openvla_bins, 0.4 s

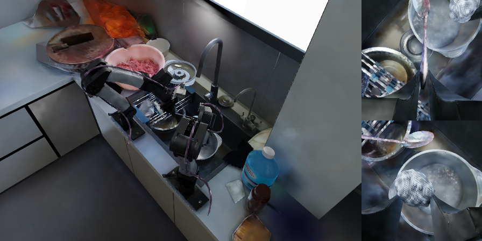R 75 57 1369, -12 -22 97, 98 15 15, 44. L -34 -42 1410, 68 60 43, -14 68 -71, 12. Camera 1328, 0 -62 -78

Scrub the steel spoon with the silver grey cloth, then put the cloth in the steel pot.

130 156 147 97 137 129 111 112 112 124 144 106 98 0
